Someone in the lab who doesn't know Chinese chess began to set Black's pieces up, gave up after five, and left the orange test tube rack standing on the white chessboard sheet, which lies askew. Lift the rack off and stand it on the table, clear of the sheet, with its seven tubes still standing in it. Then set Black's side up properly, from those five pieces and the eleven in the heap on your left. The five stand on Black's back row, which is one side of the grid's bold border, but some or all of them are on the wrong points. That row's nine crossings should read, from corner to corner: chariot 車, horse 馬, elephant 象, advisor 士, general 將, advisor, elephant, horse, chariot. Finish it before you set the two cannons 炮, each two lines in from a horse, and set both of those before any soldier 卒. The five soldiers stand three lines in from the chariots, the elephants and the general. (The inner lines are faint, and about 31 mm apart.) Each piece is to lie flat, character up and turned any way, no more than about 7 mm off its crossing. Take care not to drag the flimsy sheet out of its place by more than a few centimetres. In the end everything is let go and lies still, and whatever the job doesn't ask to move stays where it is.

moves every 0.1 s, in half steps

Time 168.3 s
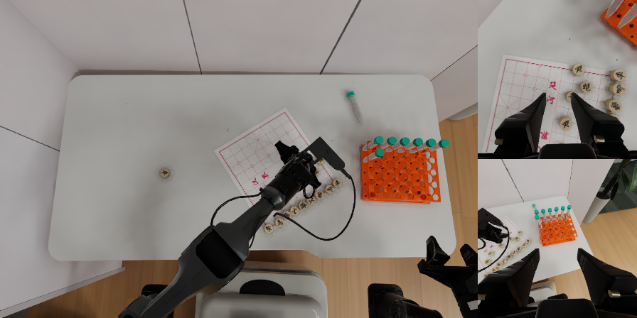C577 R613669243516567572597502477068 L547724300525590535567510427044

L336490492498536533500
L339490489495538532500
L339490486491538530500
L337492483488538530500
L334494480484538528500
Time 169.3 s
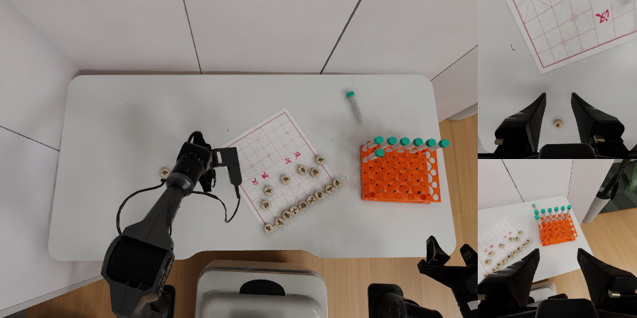C577 R613669243516567572597502477068 L474722296501599512516512402044

L341506469474516506500
L347512470476510502500
L379518472482504500500
L410522472485498497500
L455520477487498497500
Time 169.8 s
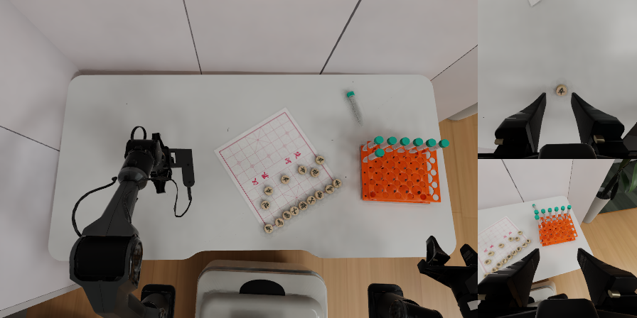C577 R613669243516567572597502477068 L447723293499600502513503401044

L485514481490498498500
L500508484492500496500
L503504485492500496500
L506504485493500498500
L506504485493500498500
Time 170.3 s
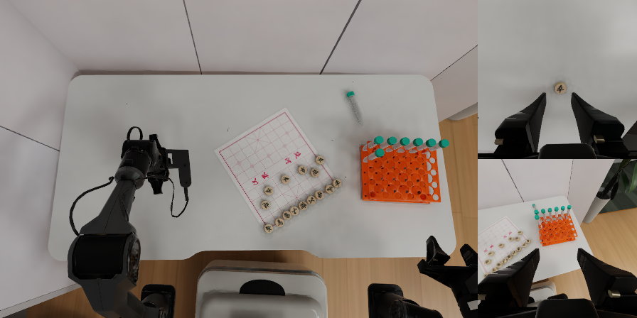C577 R613669243516567572597502477068 L445724293499600501513501401044

L506504488495498497500
L504504489
L502502493
hold
hold
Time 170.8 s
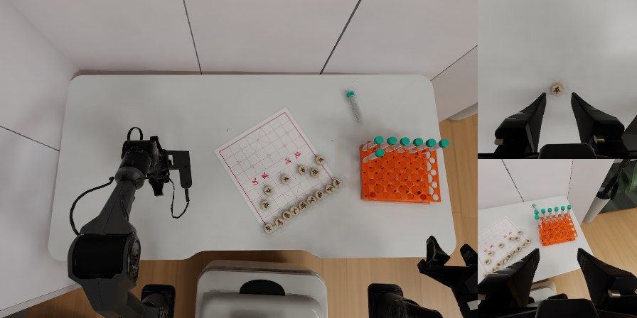C577 R613669243516567572597502477068 L446725291500600499513499401044

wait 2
L492518499
L486536499500502500500
L490548500
L495548507
L499538511
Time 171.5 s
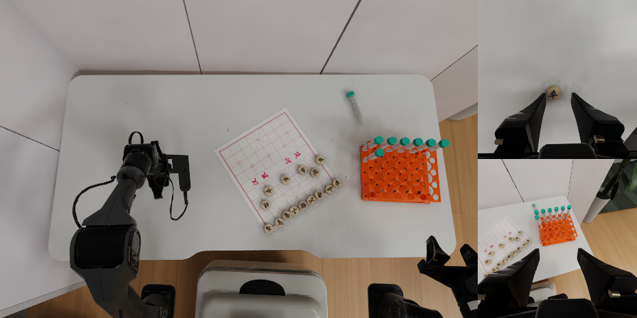C577 R613669243516567572597502477068 L445732289501600496512496401044

L499530514
L500518513
L500508510
L500502510
L500500510
L499500508
L501500507
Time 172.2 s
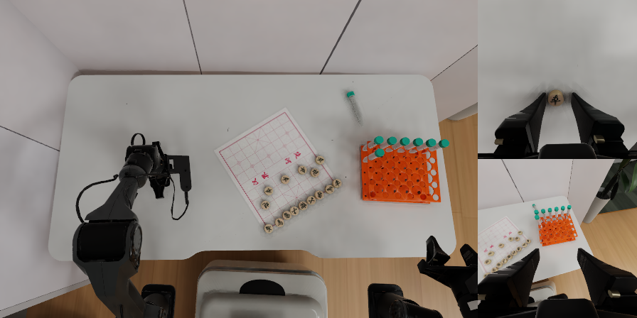C577 R613669243516567572597502477068 L445735290501600497512497401044

L501502507503500500487
L499502506501500502487
L500500500500500500462
L500500497498500501468
L500480500498500501477
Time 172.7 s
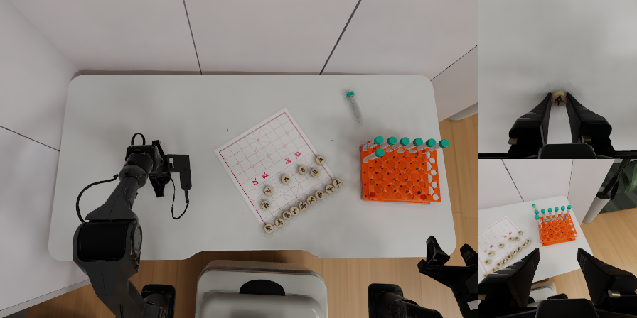C577 R613669243516567572597502477068 L445735291501600499512499401025

L500458500498498501477
L535432489498498501477
L570412482
L614428466
L643454454
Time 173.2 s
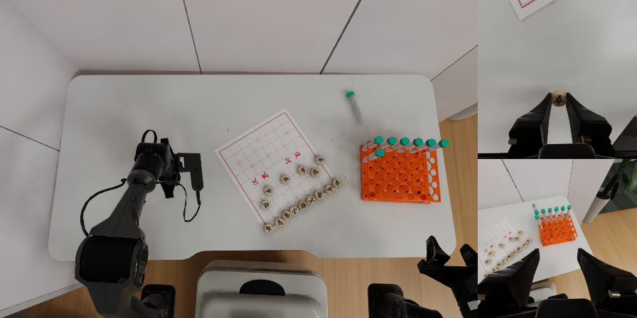C577 R613669243516567572597502477068 L457724289500600499513499401025

L655478443
L657490439
L657494439
L657494442
L654500445
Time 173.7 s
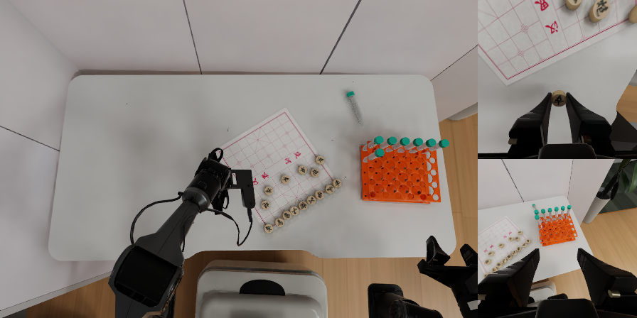C577 R613669243516567572597502477068 L489723278499600499512499401025

L649508448500498500490
L620514457500502500490
L593516466500504500490
L552510481
L522502492
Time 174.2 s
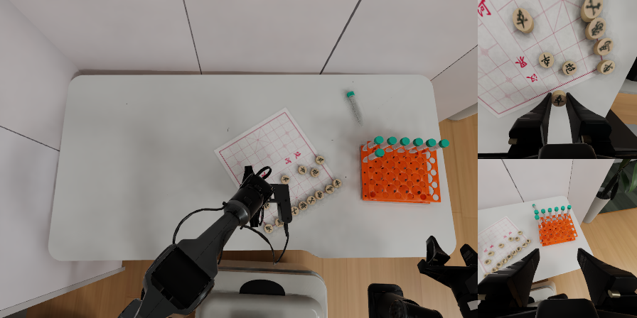C577 R613669243516567572597502477068 L510727271498600499509499400025

L507496499
L506494501
L504494499
L504494499
L503494500
L503494500
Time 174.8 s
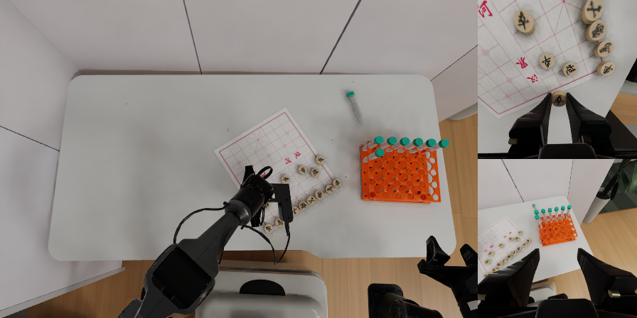C577 R613669243516567572597502477068 L510726271499600499510499400025

L502496499
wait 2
L504508492
L507516487
L506530488
L502544490
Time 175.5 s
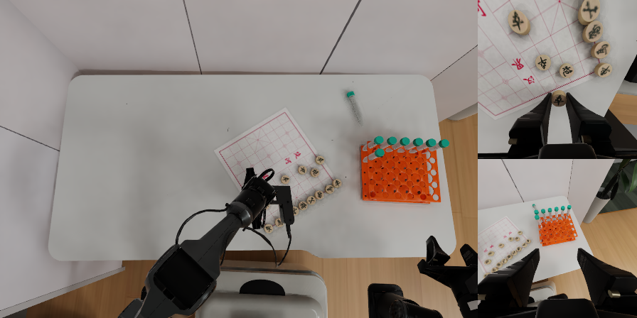C577 R613669243516567572597502477068 L511728269498600499510499400025

L502546499
L503542500
L503526500
L502516499
L500510500500500500504
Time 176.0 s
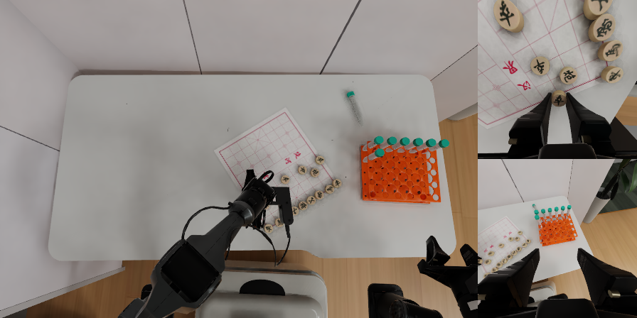C577 R613669243516567572597502477068 L511733269498600499510499401025

L500510500
L499510498500500500490
L500508500
L500506500502500499504
L500504500500500500514
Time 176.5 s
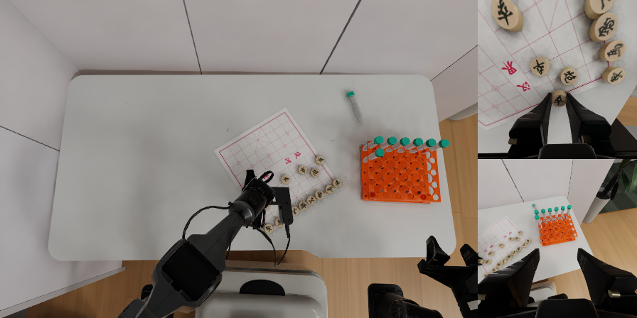C577 R613669243516567572597502477068 L511734269498600499510499401027

L499502498500500500511
L499484498500500500505
L500466500
L489444496502494499540
L481428492505490496540
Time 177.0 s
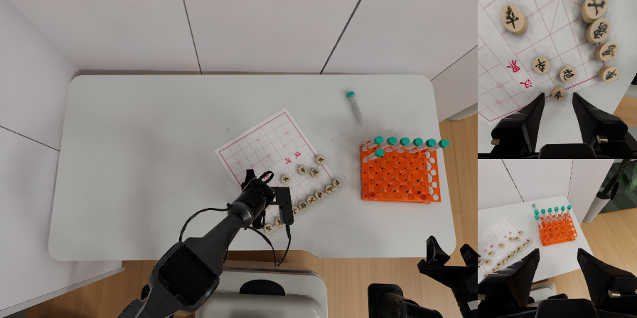C577 R613669243516567572597502477068 L511731269499600499511499401049

L445410480508470491531
L412402468513454487512
L387398463516436482500
L381396465521426478500
L384396468524420475500
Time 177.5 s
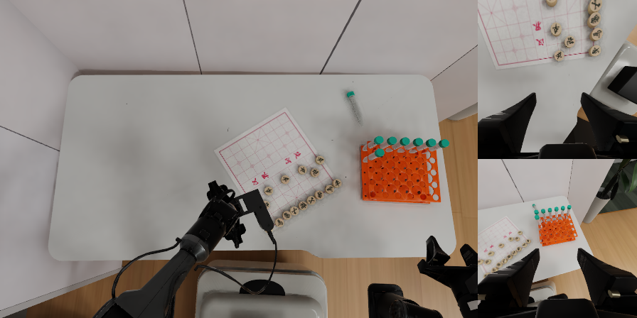C577 R613669243516567572597502477068 L495711261506599509541505409080

L387398468523418474500
L388402470523418474500
L387404468522418477500
L386410464518420480500
L386414461516422482500
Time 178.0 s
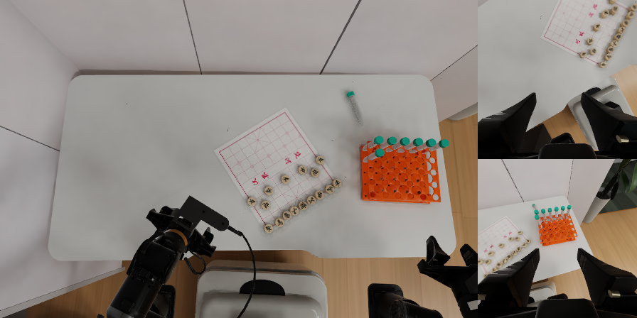C577 R613669243516567572597502477068 L471689254513593533589504454080

L404432467513436487500
L423446472508450491500
L452470482503472497500
L472484491501486502500
L484490500503494503500
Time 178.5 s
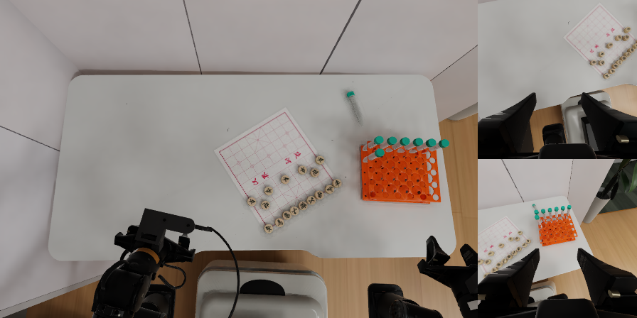C577 R613669243516567572597502477068 L461682249509592539598499479080

L490490503
L490490503
L490490503
L491492502
L496494501
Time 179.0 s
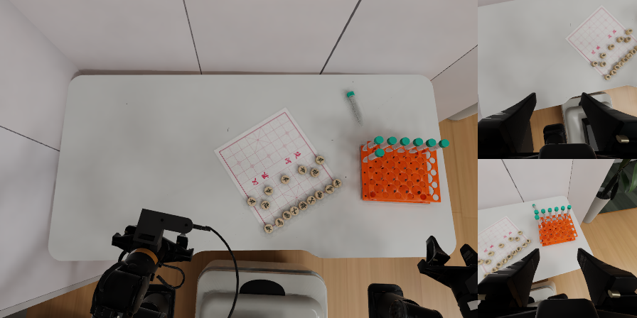C577 R613669243516567572597502477068 L459681249508591540598501480080

L497496500
hold
hold
hold
hold
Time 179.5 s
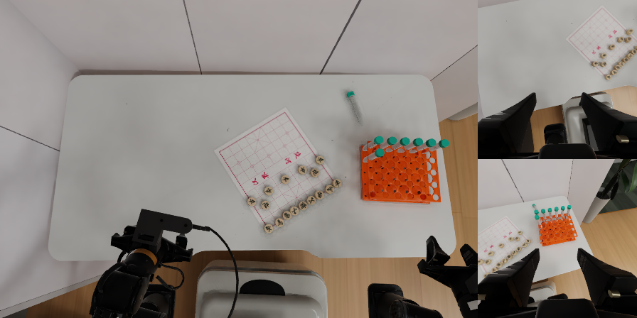C577 R613669243516567572597502477068 L459680249507591541598501480080

hold
hold
hold
hold
hold
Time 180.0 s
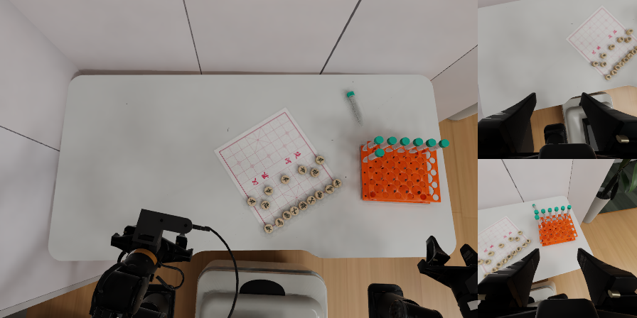C577 R613669243516567572597502477068 L459680249507591541598501480080

hold
hold
hold
hold
hold
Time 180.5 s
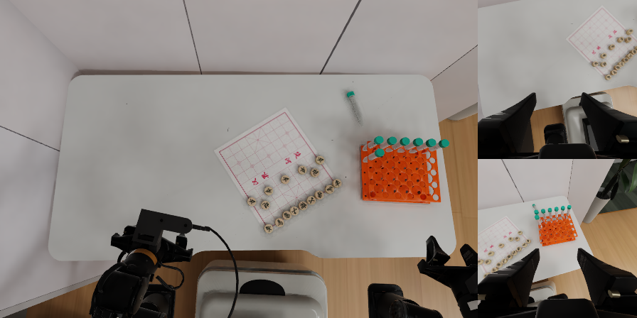C577 R613669243516567572597502477068 L459680249507591541598501480080

done
